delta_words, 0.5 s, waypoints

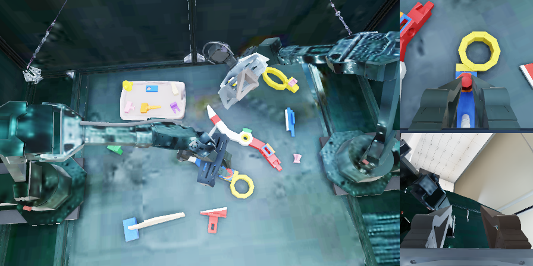R 76 549 305, -39 -32 -86, 53 -84 7, 44. L 78 745 177, 48 86 -17, -33 0 -94, 13. Camera 795, -1 93 37, 100 1 0

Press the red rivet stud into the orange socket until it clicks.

R tipaway 0 L left 2 down 8 away 1 tipaway 0 close 13
